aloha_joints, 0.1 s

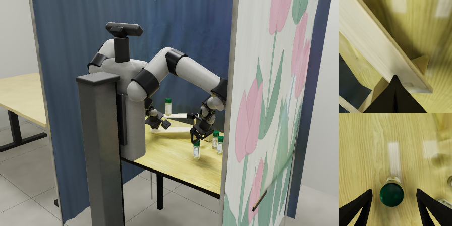R joints -33 70 -61 -126 11 31 -40, 336 -137 105, 4 42 -91, 100 -10 0, 65. L joints -36 51 -78 -115 -26 67 -27, 400 194 61, 46 21 -86, -89 6 -45, 0. Camera -861 -931 768, 73 59 -34, 63 -78 0
[-0.634, 0.889, -1.368, -2.015, -0.447, 1.169, -0.465, 0.00, -0.583, 1.215, -1.060, -2.192, 0.183, 0.538, -0.693, 0.73]

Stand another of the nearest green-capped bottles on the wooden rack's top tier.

[-0.627, 0.893, -1.365, -2.015, -0.437, 1.155, -0.472, 0.00, -0.552, 1.188, -1.063, -2.155, 0.161, 0.521, -0.686, 0.70]
